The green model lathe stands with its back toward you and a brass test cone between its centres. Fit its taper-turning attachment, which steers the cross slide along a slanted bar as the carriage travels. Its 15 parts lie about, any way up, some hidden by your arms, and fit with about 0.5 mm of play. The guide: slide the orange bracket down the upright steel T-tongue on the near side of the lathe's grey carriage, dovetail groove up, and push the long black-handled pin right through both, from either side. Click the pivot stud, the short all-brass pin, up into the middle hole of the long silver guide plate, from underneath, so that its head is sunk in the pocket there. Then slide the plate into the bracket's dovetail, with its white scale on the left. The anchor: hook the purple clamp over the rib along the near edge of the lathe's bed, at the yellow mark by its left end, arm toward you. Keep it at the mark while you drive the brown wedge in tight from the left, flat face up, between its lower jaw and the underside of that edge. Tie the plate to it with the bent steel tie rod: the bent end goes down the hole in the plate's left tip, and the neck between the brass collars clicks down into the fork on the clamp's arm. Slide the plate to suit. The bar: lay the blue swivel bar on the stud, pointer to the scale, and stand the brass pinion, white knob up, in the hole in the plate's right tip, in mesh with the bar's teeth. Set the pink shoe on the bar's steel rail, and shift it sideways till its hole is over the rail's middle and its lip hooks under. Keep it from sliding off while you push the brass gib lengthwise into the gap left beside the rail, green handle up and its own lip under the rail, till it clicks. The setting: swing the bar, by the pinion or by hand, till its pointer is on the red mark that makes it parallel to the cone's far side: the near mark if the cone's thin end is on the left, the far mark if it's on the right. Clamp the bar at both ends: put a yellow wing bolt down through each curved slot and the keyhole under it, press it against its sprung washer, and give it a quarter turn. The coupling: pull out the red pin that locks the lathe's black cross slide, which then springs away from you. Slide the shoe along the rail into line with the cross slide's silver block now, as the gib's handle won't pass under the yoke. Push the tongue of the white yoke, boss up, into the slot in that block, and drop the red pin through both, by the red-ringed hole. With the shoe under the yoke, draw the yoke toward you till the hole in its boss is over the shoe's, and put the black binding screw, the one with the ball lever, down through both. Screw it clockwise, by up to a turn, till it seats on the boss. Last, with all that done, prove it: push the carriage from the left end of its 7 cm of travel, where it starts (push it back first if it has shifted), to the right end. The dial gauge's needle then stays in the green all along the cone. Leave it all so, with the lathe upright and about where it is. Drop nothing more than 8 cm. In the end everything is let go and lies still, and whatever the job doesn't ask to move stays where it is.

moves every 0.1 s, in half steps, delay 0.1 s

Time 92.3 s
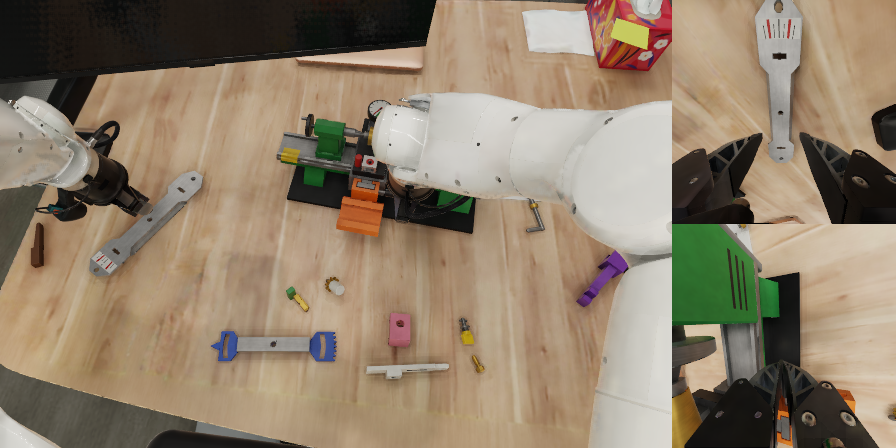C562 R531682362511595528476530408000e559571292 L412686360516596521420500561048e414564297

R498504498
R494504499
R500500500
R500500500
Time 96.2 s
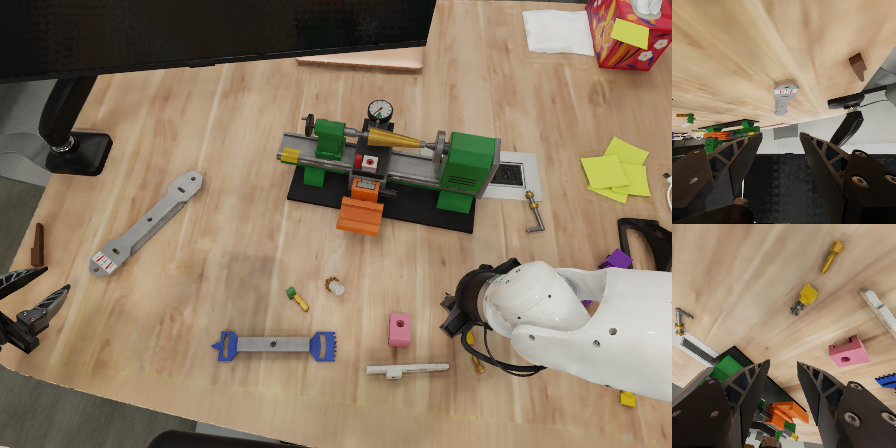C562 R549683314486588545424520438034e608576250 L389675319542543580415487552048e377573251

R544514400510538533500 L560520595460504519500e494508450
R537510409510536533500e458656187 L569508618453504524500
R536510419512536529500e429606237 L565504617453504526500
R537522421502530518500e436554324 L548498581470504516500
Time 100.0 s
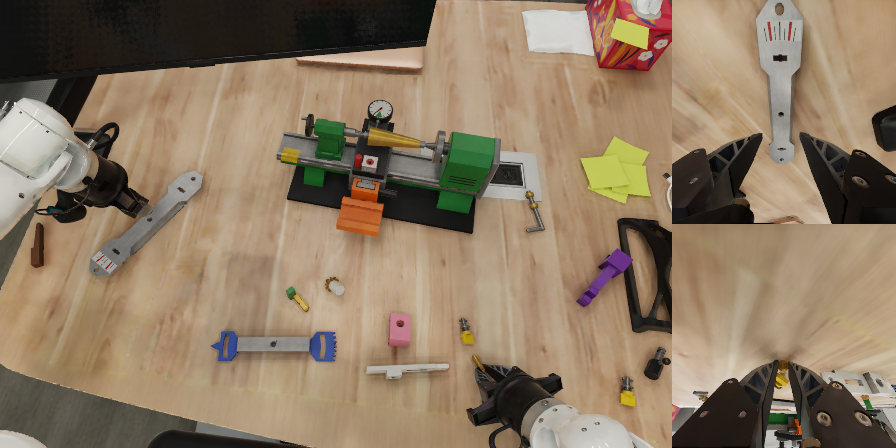C562 R560701289479579557406500465012e608603198 L412686360516596521420500561048e385607270

hold
hold
hold
L500510502
L502518502
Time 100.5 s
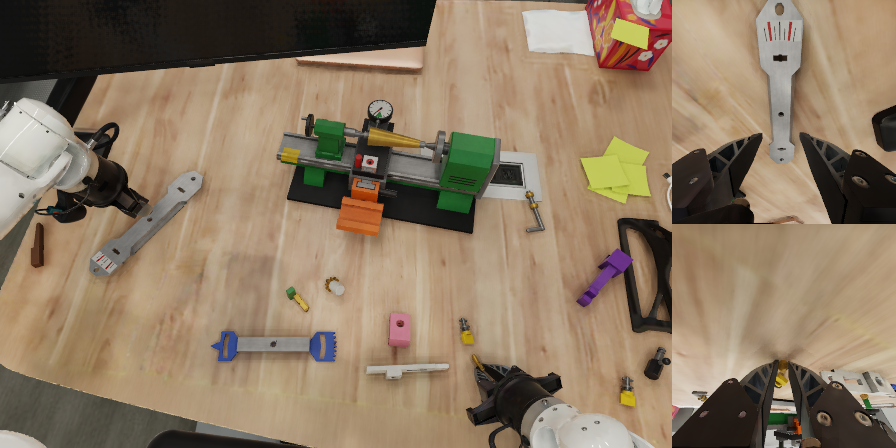C562 R560701289478579557406500465012e608603198 L412686360516596521420500561048e385607271

L504532501
L504540501
L504530500
L502524500
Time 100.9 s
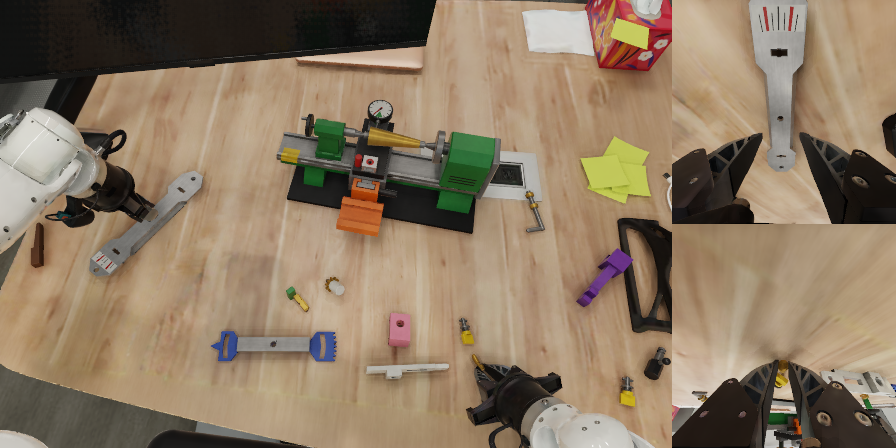C562 R560701289478579557406500465012e608603198 L413692361516596521420500561048e387610272

L502522502
L502524500e503498508
L502516500e501494506
L498512502
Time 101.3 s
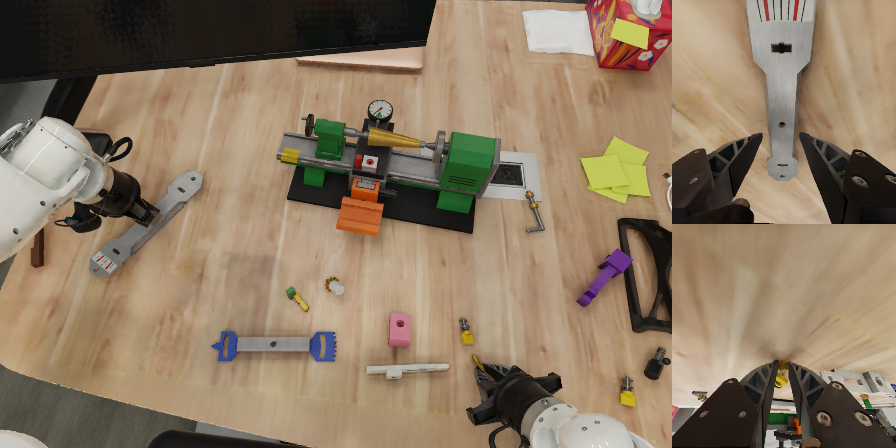C562 R560701289478579557406500465012e608603198 L413696360516596521420500561048e388611273

L499512504
L502516502
L500510500
L500508500
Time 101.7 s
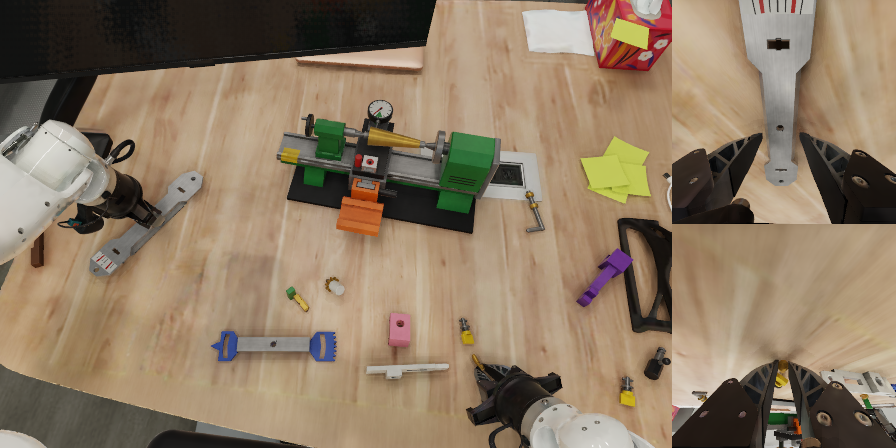C562 R560701289478579557406500465012e608603198 L413698361516596521420500560048e389611274

L500508500
L502506500500502498460
L500504500500500498460
L500500500502500500466
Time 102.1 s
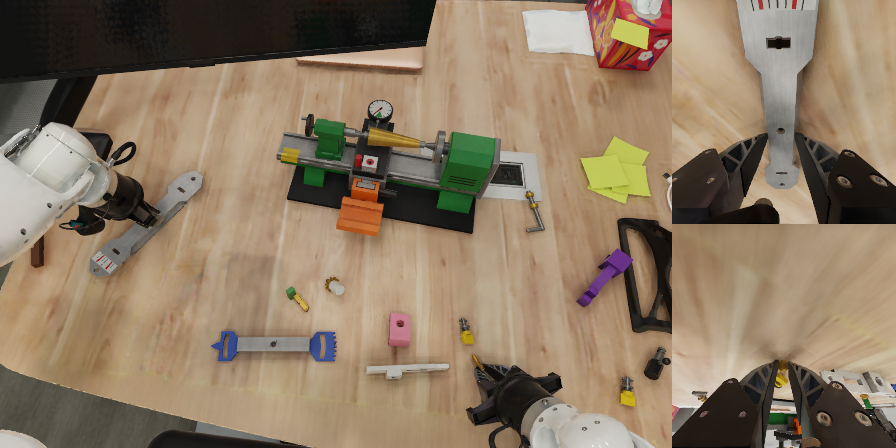C562 R560701289478579557406500465012e608603198 L413699361517596521421500561033e389611274

L500500500502500500470
L500500500500500500470
L500500500500500500470
hold
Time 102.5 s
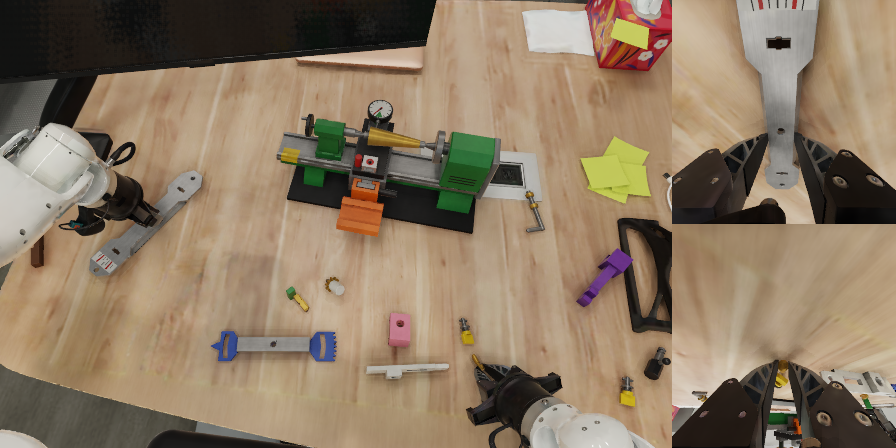C562 R560701289478579557406500465012e608603198 L413699361517596522421500561031e389611274

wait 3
R500488500 L500494500
R500476500 L500486500
R486462498498496500490 L500466500
R476454499498494500490 L502448502
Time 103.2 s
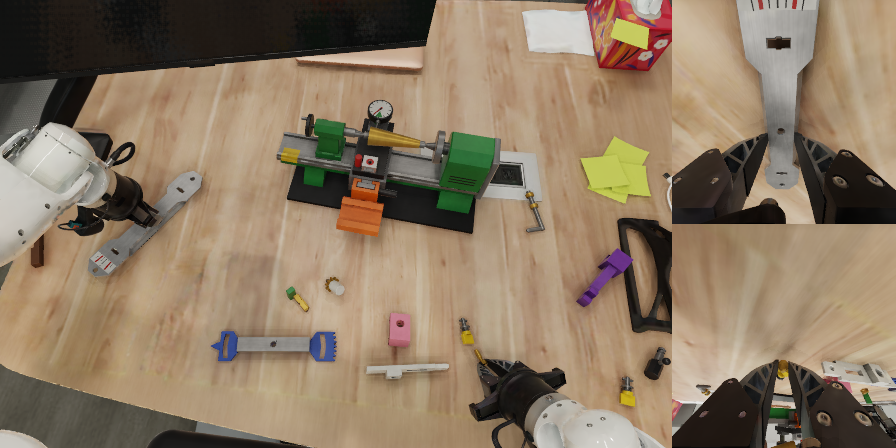C562 R560697291479579558407501464012e609602199 L413698360516596521421500561031e388611273

R440458517500480502490 L525452493499498490490
R409470531502468502490 L546464482494496483490
R402468554508454499490e522522594 L557478471489494475490
R409456576514446498490e489584542 L561484468488492471490e493490493
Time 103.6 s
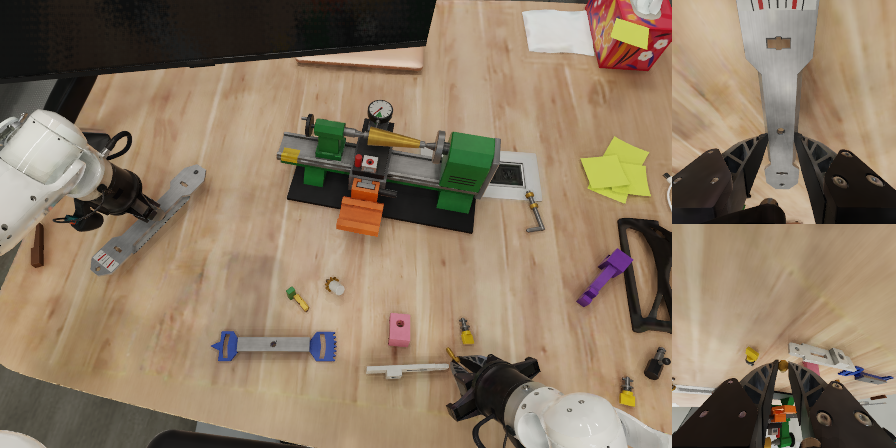C562 R546692291468580551413497450012e611602206 L420690358524595518420509559031e386608271

R400452587514442502490e469624530 L557488469488492469490e493490493
R386448593515440508490e461632557 L551488472488492469490
R384446593517438508490 L549488474486492467490
R390446590517442506490 L549490474486492467490
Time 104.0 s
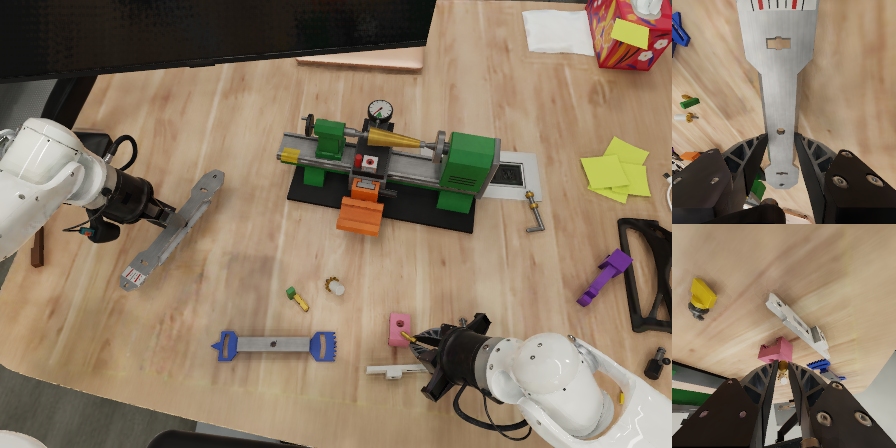C562 R528688299449578535440497420012e608617216 L432688351545589512421533552031e385608270

R396448585515448506490 L547490476488490467490
R395452577513450506490 L547490474486490465490
R396454571511458507490 L543492475486490465490
R395458567511464505490 L544492479486490465490e500500500
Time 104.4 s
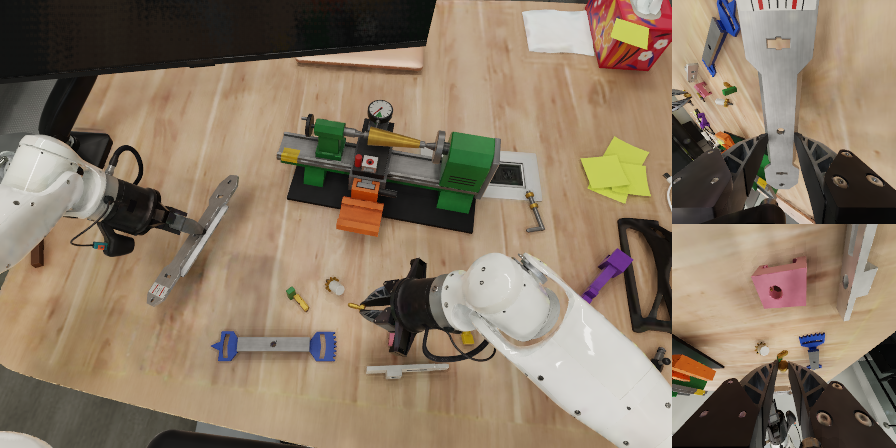C562 R508683310436575517475500403012e599630238 L442686346565576507429556542031e385610268

R407468550508476503490 L545492476486492465490e502500502
R418474536506486503490e461494577 L541492477486492469490
R444484517502494502490e482486553 L543492477486490467490
R467488514 L547494472486492465490
